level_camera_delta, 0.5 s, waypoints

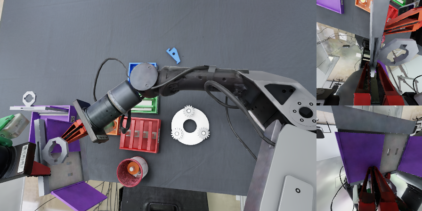R -285 359 -22, -82 -2 -57, 57 -6 -82, 0. L -296 309 -85, 9 94 -32, 96 0 27, 12. Camera 676, -19 97 13, 98 19 0

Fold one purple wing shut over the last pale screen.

R497500496499498501500 L500500502500499500488
